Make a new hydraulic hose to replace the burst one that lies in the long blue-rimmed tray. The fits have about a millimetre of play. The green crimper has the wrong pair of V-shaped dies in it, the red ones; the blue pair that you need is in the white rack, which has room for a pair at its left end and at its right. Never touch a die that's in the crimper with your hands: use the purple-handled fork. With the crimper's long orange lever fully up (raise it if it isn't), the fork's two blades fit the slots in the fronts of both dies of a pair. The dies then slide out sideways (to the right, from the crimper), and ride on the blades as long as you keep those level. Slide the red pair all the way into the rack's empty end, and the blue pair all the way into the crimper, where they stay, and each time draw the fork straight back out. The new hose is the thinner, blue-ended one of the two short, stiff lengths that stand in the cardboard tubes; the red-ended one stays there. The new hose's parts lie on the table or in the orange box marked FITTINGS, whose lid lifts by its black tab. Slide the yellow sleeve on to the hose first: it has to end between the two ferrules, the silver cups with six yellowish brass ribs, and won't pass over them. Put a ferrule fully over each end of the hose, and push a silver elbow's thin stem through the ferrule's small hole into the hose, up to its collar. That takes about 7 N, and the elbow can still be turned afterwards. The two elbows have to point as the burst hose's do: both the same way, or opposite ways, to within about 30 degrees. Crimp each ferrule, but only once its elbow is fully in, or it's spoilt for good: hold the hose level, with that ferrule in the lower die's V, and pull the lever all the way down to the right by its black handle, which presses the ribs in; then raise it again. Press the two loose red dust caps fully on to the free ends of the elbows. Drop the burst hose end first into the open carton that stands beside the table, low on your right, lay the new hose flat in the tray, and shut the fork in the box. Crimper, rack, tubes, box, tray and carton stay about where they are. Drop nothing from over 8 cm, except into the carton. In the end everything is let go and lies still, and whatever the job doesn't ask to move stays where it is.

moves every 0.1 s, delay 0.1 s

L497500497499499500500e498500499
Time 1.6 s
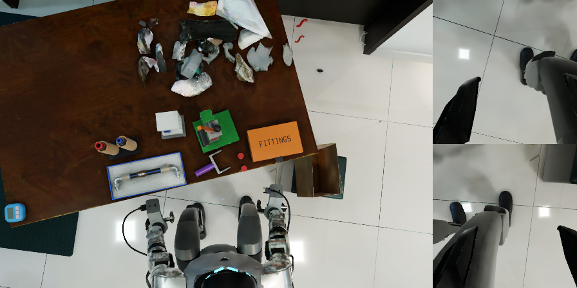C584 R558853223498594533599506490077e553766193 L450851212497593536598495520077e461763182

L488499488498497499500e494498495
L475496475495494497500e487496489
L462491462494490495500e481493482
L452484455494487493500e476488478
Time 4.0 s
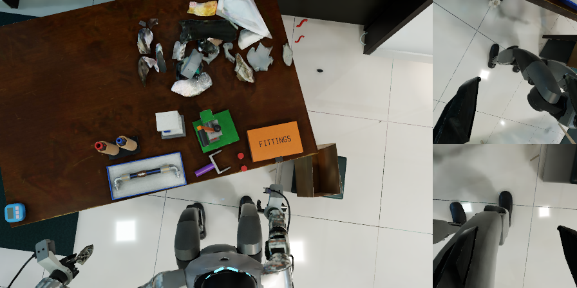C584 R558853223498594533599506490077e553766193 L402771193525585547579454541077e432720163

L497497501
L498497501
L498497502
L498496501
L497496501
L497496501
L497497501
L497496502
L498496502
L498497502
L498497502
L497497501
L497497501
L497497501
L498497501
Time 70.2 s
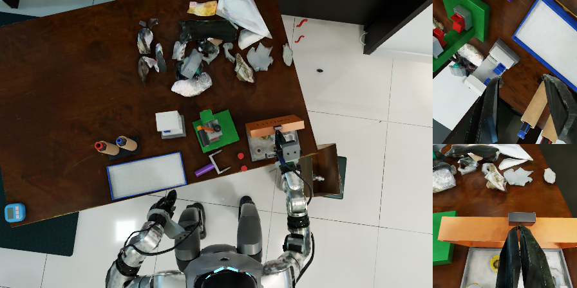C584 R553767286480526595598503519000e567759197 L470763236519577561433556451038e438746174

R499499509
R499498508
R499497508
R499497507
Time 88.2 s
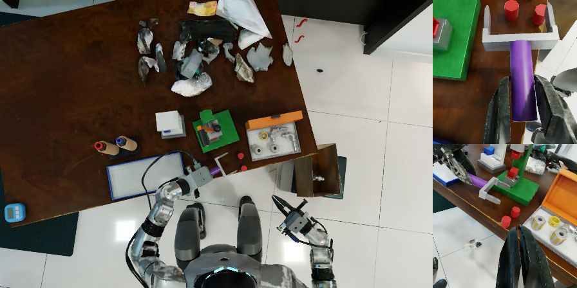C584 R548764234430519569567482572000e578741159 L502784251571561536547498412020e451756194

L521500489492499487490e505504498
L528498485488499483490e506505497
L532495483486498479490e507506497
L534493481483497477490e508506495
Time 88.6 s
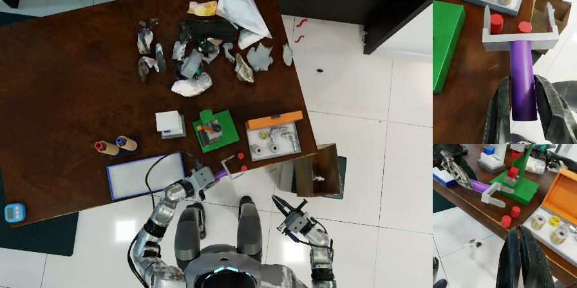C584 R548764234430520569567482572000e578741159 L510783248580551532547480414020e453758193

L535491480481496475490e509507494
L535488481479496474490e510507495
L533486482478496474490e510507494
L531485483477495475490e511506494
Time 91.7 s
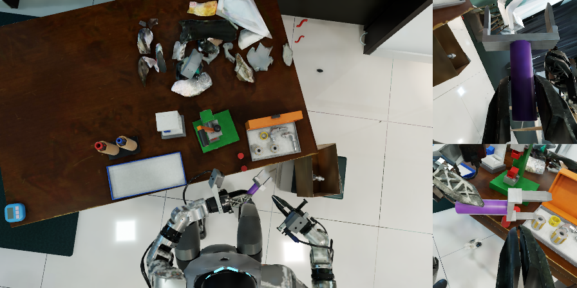C584 R548765234430520569567482572004e578741159 L533771235596507528518409463020e461763188

R490503507499499501518
R490502506
R491502506
R492502505
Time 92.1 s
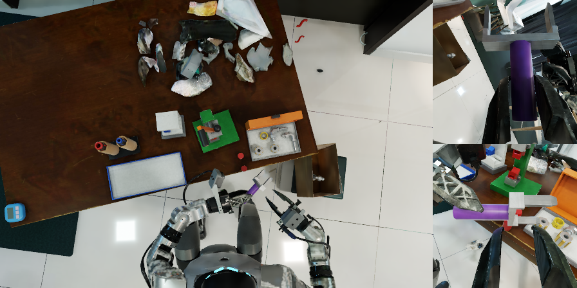C584 R545766236430520569567484573026e578743161 L533771235596507528518409463020e461763188

R492501505
R493501504
R494501504
R494500504
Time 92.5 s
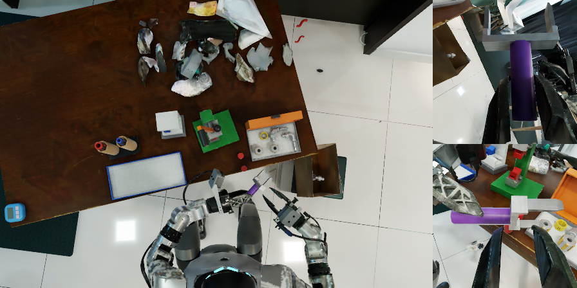C584 R543767237430520568567484573026e578744162 L533771235596507528518409463020e461763188

R494500504
R494500504
R495500503
R495499503
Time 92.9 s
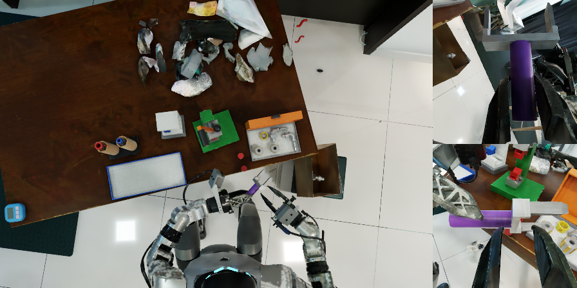C584 R542767239430520568567484573026e578745163 L533771235596507528518409463020e461763188

R496499503
R496499503
R496499503500499501500
R496499503
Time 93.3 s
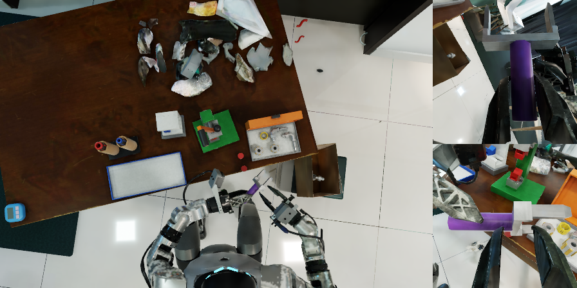C584 R541767239430520568566484573026e578746164 L533771235596507528518409463020e461763188

R496499503
R496500503
R496499503
R496500503
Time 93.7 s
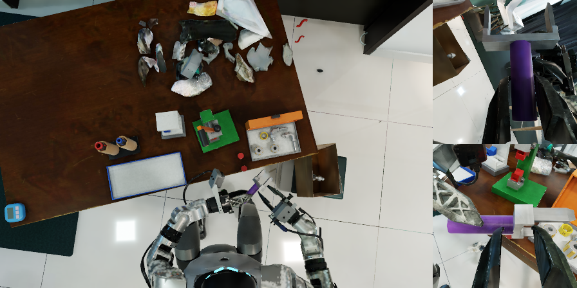C584 R540768240429520568566485573026e578746165 L533771235596507528518409463020e461763188

R496500502
R497499502
R498499501
R498498501
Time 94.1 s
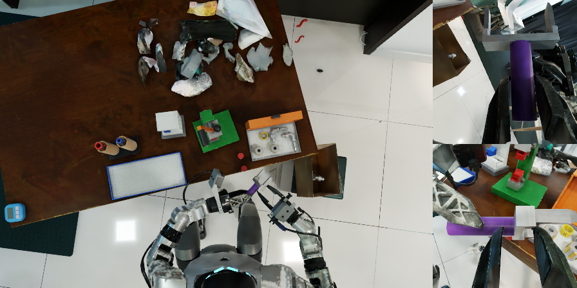C584 R539768240430520568566485573026e578747165 L533771236596507528518409463020e461763188

R498498501
R498498501
R498498501
R498498501
R498498501
R499498500
hold
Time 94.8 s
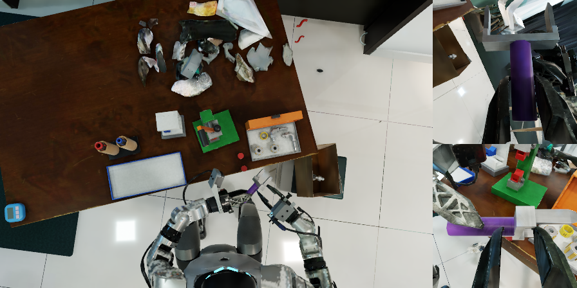C584 R539768241430520568566485573026e578747165 L533771236596507529518409463020e461763188

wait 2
R499499500500500500474
R499499500500500500474
R500500501500500500488
R499500500500499500494
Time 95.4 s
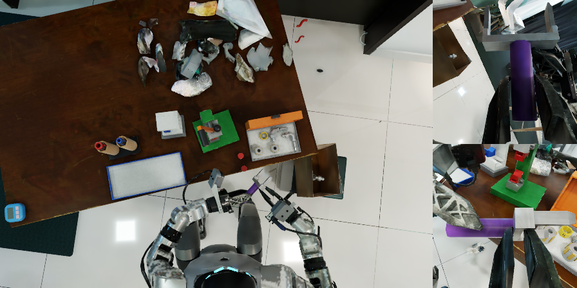C584 R539768241430520569567484573008e578747165 L533771236596507529518409463020e461763188

R500500500500500500494
R500500500500500500494
L500499499500500499519
L500499500500500499519
L500500500500500500515
L497504504
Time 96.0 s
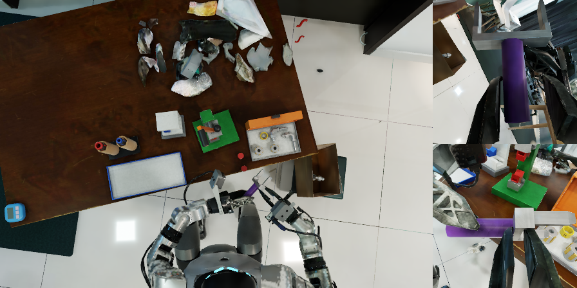C584 R539768241430520568566485573008e578747165 L534770234596505526515409462036e461763188

L497504504
L497504505
L497504505
L497504505
L497504504500497502500
L497504504500497502500
L497503504
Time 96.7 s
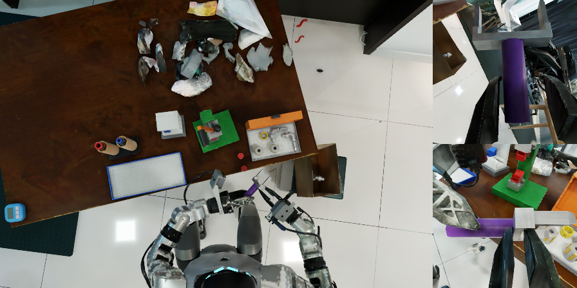C584 R539768241429520568566485573008e578747165 L534770234596506526516409462037e461763188

L498503503
L497504503
L497504503
L498503503
L498504503
L497504503
L497503503
L498503503
L497504503
L498505503504497507500
L498506504508496513500
L498505504512495517500
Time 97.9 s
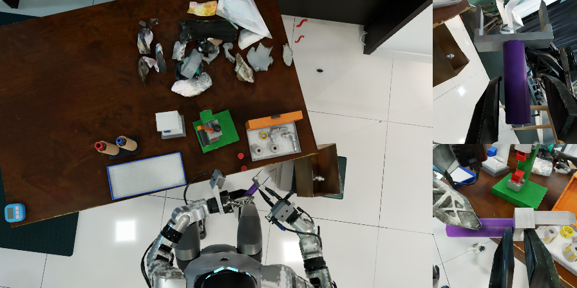C584 R539768241429520568566485573008e578747165 L534770235596508528519410460037e461763188

L498505503513494518500
L498504503514494517500
L497504503515494517500
L497504504515494517500
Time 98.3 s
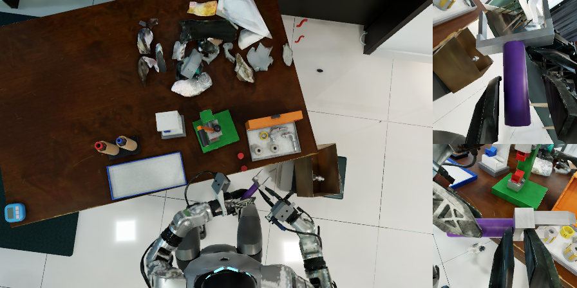C584 R539768241429520568566485573008e578747165 L534771235591523535540425446037e461763187

L497504504515494517500
L497504504515493517500
L497503503515494517500
L497503503515494517500
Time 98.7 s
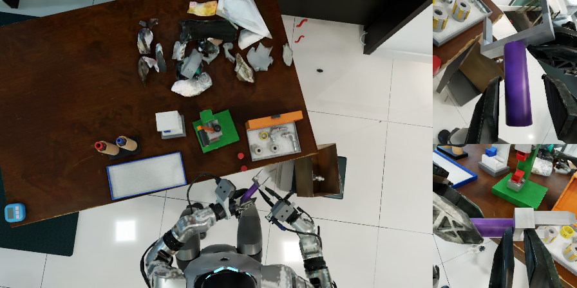C584 R539768241429520568566485573008e578747165 L534771235583533544555445438037e461763187

L497503503515494517500
L497502504510495511500
L497501504505497506500
L497501504502498502500
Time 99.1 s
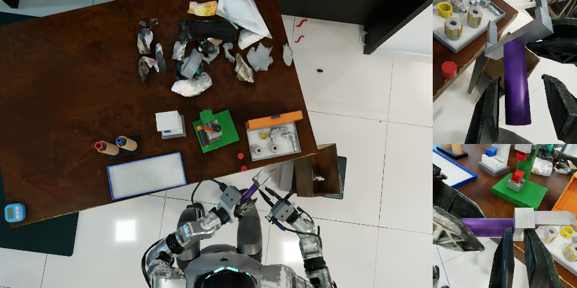C584 R539768241429520568566485573008e578747165 L534772235577538551564461434037e462763187

L497501503
L497501503
L497501504
L497501503
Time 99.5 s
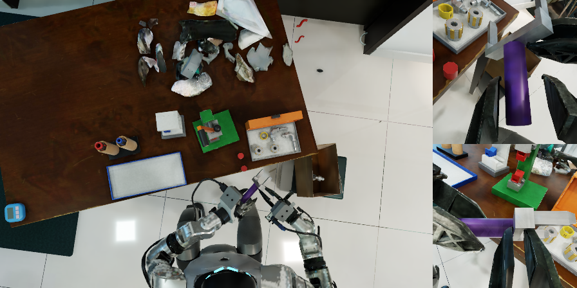C584 R539768241429520568566485573008e578747165 L534772235577538551563461433037e462763188

L497501503
L497501503
L497502503
L497502503
L497501503
L497502503
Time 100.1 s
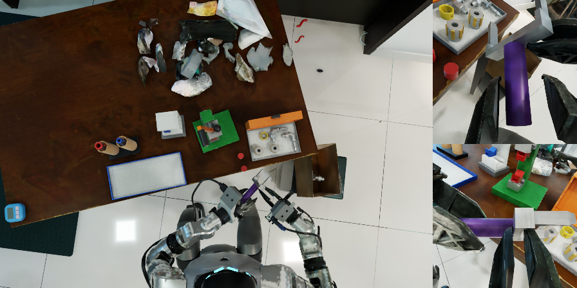C584 R539768241429520568566485573008e578747165 L534772235577538551564461433037e462763187

L497502503
L497502503
L497503504
L497503503
L497503503
L498502502
L498502502
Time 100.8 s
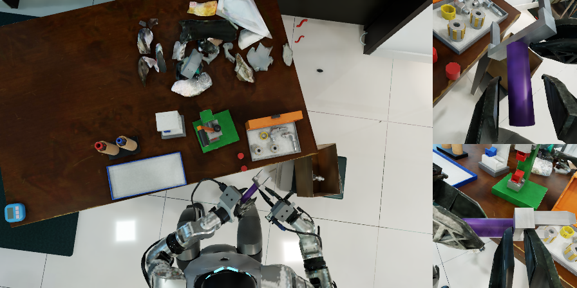C584 R539768241429520568566485573008e578747165 L534772236577538552564462433037e461763187

L498502502
L498501502
L498501502
L498501501
L498501502
L498501502
L498501502
L498501502
L498501502
L499501501
L499501501501499500463
L500501501501499500463
L500501500501499500477
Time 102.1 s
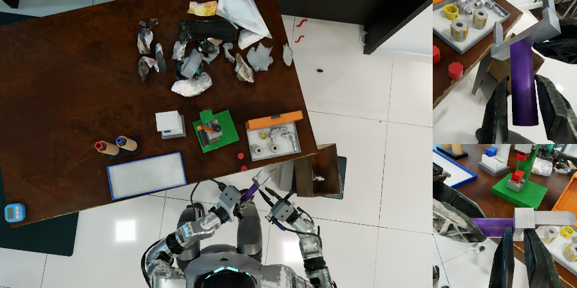C584 R539768241429520568566484573008e578747165 L534772236576538553565462434020e461763187

L500501500500500501481
L500501500500500501481
L500501500500500500481
R500500500500500500520
R500500500500500500520
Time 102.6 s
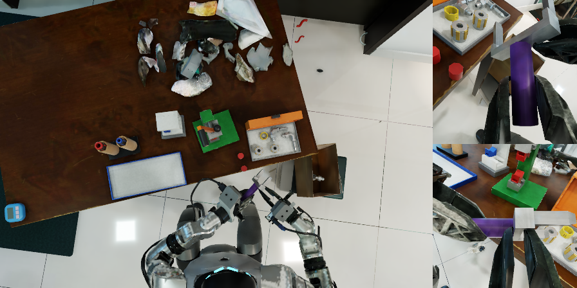C584 R539768241429520568566484573012e578747165 L534772236576537553565462434020e461763187

R500500500500500500514
hold
hold
hold
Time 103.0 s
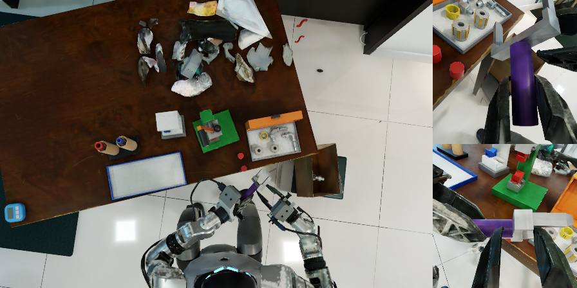C584 R539767241429520568566484573026e578747165 L533773236576538553565462434020e461762188

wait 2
L499497503502499501490e499499504
L496491512507496503490e494496512
L491482522514492504490e488491523
L486474528518489504490e483485529
L483471528517487503490e483482530
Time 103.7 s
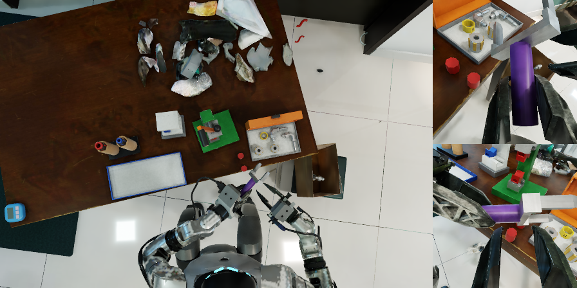C584 R539768241429520568566484573026e578747165 L531770242570535562571474434020e459761192

L483473525514487501490e486482526
L487480517509490500490e491487517
L493489509505494499490e496494508
L496495505502497499490
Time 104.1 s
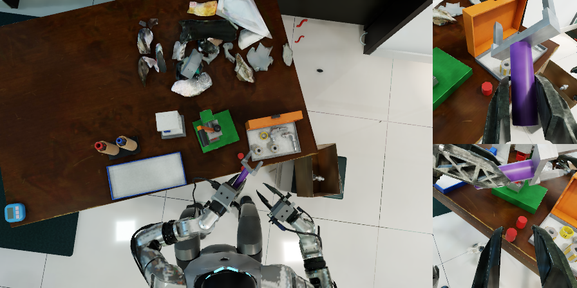C584 R539768241429520568566484573026e578747165 L526762249561527575579486441020e454755200

L498496504
L498496505
L498496504
L498496504
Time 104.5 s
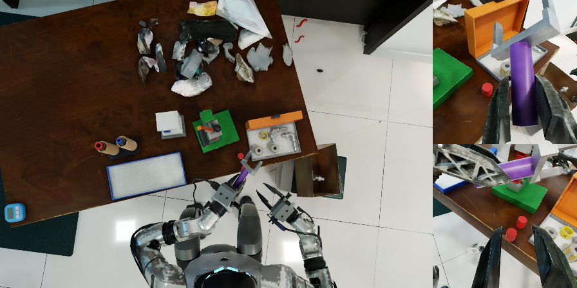C584 R539768241429520568566484573026e578747165 L526762249560526576580485442020e454755200

L498496504
L498496504
L498496504
L499496504
L499496504
L498496504
L498496504
L499496504
L499496504e501499502
L499495506500497497490e502500503
L500495508499495494490e503500503
L500495510497492490490e505501504
L500496511496490487490e507501505
L498497513494487485490e508501505
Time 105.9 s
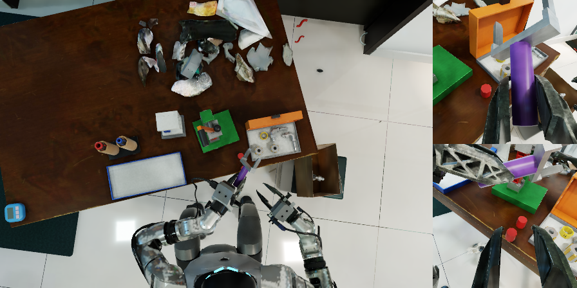C584 R539768241429520568566484573026e578747165 L526762250558524578582477447020e455756201

L495500514493485484490e509502505
L493503515491483484490e510502505
L490507515490482484490e511502506
L488510514489480484490e511501506
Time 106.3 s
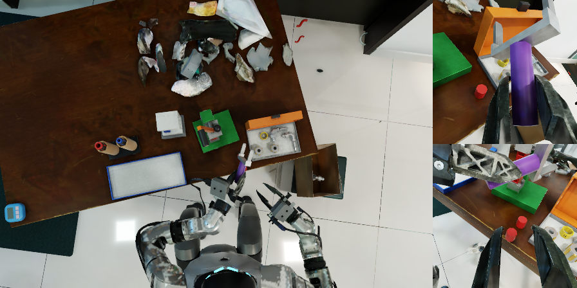C584 R539768241429520568566484573026e578747165 L525763254548522585583457465020e458757202

L485514513488479485490e511501506
L483516511488479486490e511501505
L481519509488480487490e510501505
L482519506489481489490e510500504
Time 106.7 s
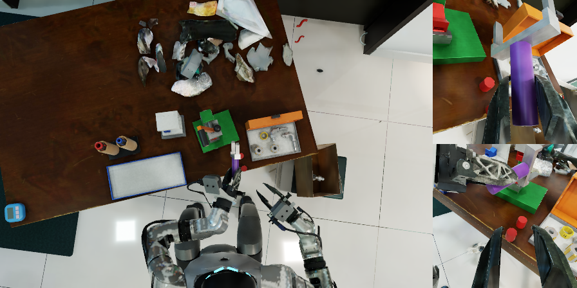C584 R539768241429520568566484573026e578747165 L520769257529530591577437496020e463757204

L483518504491482490490e509500504
L484516503492484492490e509500504
L485513503494486494490e507499504
L489509502496490496490e505499503
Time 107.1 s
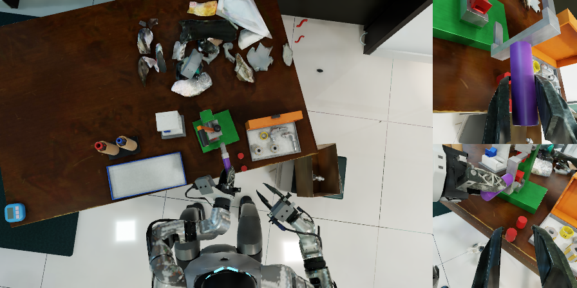C584 R539768241429520568566484573026e578747165 L515776257516538591570430517020e465758204

L493504502498493497490e503499503
L496500503500497499490e502499502
L498498504
L499497504
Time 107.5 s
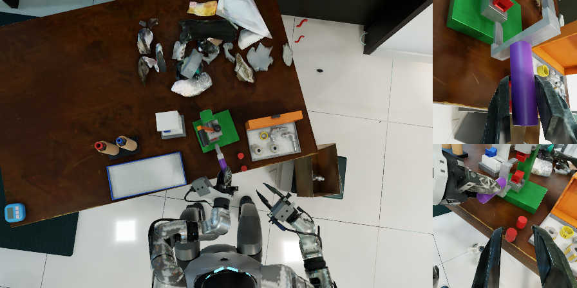C584 R539768241429520568566484573026e578747165 L513778257511542590565429525020e466758205

L500496504
L499497504
L499497504
L499496504
L499496504
L499496504
L499496504
L499496504
L500497503
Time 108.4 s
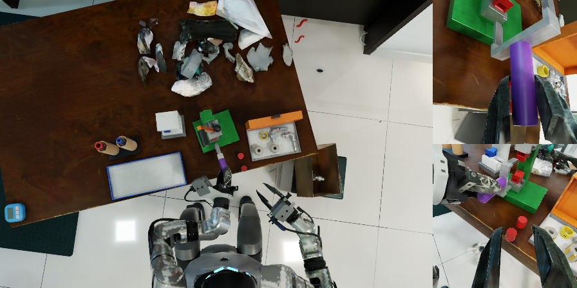C584 R539768241429520568566484573026e578747165 L513778257511541591566429525020e466758205

L500498502
L500498502
L500498501
L500498501
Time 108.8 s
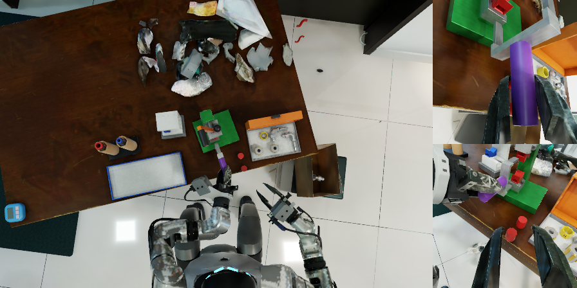C584 R539768241429520568566484573026e578747165 L512778257510541591566429524020e466758205

L500498501
L500498501
L500498501
L500498501
hold
R501502502e499502502
R503506508498500502500e499506508
R505511517496501503500e498511516
R507516525494501505500e498514524
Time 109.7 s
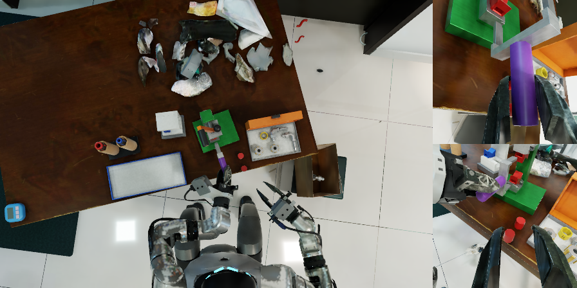C584 R539768243429519568566485573026e578748168 L512777258510540591566429524020e466758205

R507518531492501507500e496515531
R506519535490500509500e495515537
R504517537489499510500e493512541
R501513538489499511500e492509543
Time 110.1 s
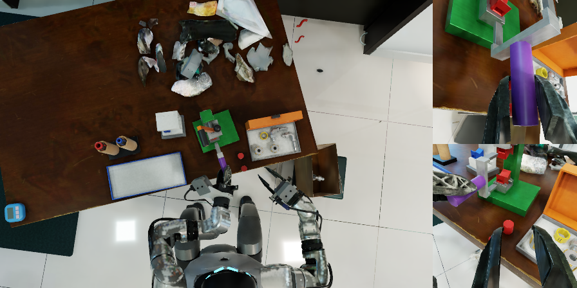C584 R541773257428517567567497574026e576754181 L512777258510540591566429524020e466758205

R498508536490498511500e491505542
R496504532491497510500e491501539
R495500528492497509500e492498534
R495498521494498507500e493497527
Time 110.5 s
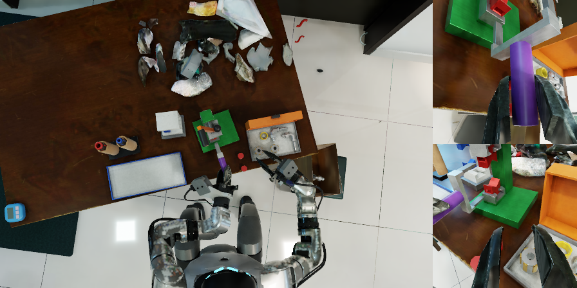C584 R539773269424515563564512576026e573755194 L512777258510540591566429524020e466758205

R497498513496499505500e495497517
R499499507498499503500e498498509
R499498504
R499496503
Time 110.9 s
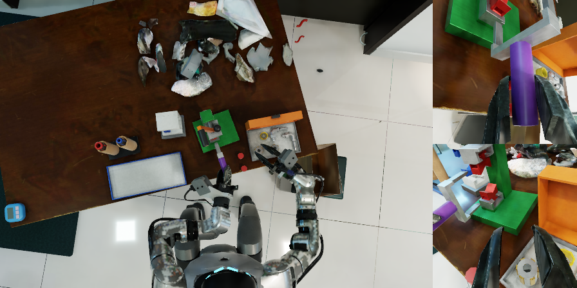C584 R538774272422514561563518575026e571755199 L512777258510540591566429524020e466758205

R499495502
R499495502
R499495503
R499495503
R499495502
R499495502
R499495503
R499495503
R499495503
R499495503
R499495503
R499495503 L499500503
R499495503 L498500507
R500496502 L498500509
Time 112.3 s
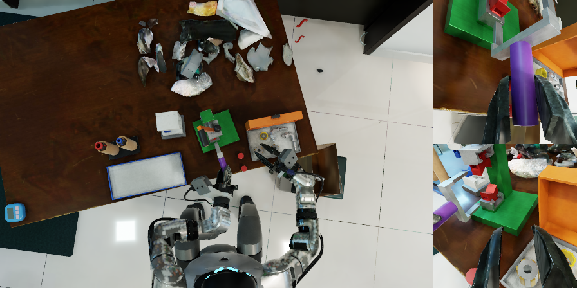C584 R538773272422514561563518576026e571755199 L512777259511539591566428523020e466757205

R500498501 L497502509
L496502510
L496502511
L496502509499499501490
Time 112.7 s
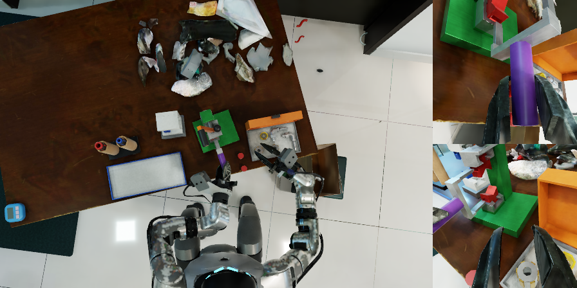C584 R538773272422513561563518576026e571755200 L512777262511539591566428523020e466756207

L496502508
L496501508
L497501509
L497500508
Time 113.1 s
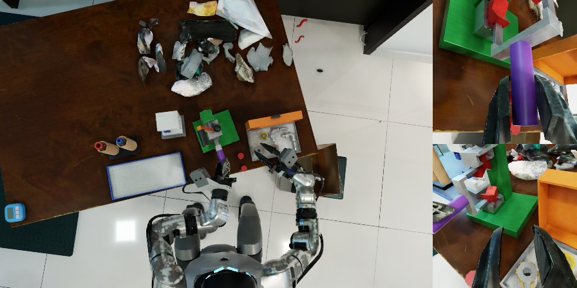C584 R538773272422513561563518576026e571755200 L511777264510540591566429524020e465756208

L497500507
L497500507
L498500507
L498500506
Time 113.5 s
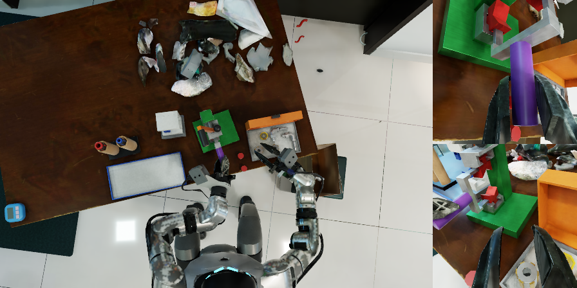C584 R538773272422513561563518576026e571755200 L510777266510541591566429524020e465755208

L498500505
L498500505
L498500505
L498500505
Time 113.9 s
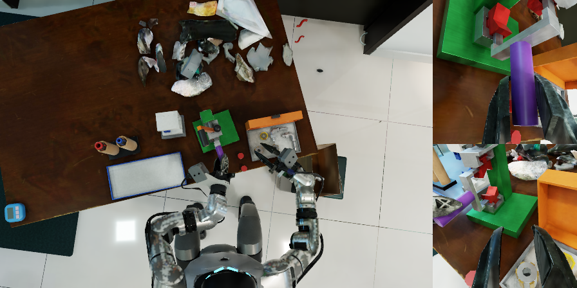C584 R538773272422513561563518576026e571755200 L510777267511541591566429524020e465755209

L498500505
L497500505
L497499505
L497499505
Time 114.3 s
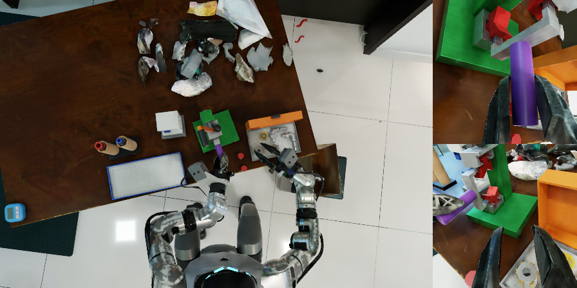C584 R538773272422513561563518576026e571755200 L510777268511541591566429524020e465755209

L498500505
L498500505
L497500506
L498499505
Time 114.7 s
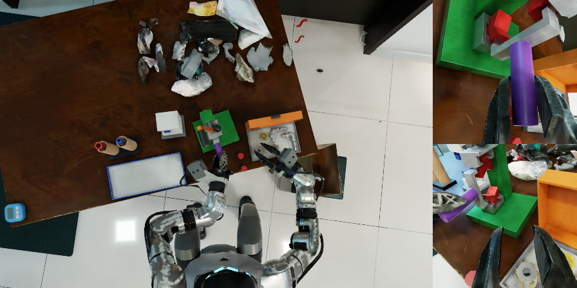C584 R538773272422513561563518576026e571755200 L509777270511541591566429524020e465754209

L498499503
L499500502
L499500502
L499499502
L499499502
hold
L501500501
L503501501
L505501502
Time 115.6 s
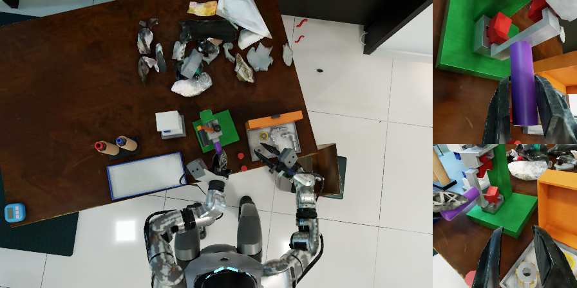C584 R538773272422513561563518576026e571755200 L509777270510541591566429524020e465754210

L506500503
L507500504
L506500504
L504500503
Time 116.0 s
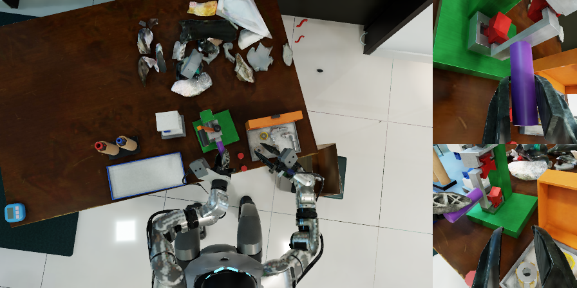C584 R538773272422513561563518576026e571755200 L512777271510540591566429524020e467754210

L503500503
L504500503
L505500504
L504500504
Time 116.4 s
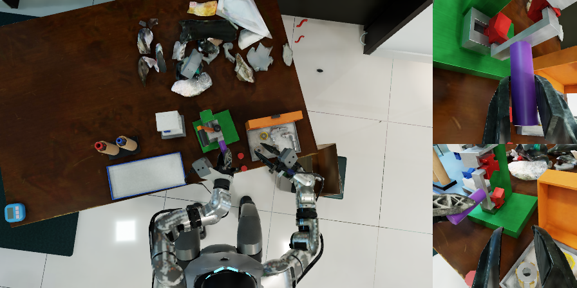C584 R538773272422513561563518576026e571755200 L513777272510541591566429524020e469754211

L504500503
L504499503
L504499503
L503499503
